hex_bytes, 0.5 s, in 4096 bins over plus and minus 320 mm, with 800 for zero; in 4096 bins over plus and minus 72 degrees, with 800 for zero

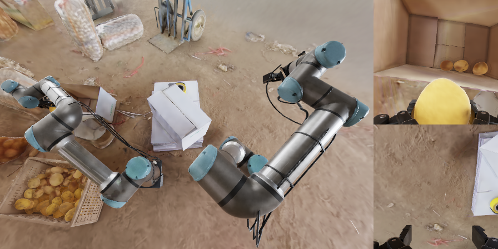R 419 583 533, 0 88 47, -100 -1 1, 87. L -1000 952 628, 3 99 15, 100 -4 5, 73. Camera 1299, -1 89 45, 100 2 0

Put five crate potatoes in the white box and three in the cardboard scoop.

80080080080080080000FA3995C87777A84A8A19FB
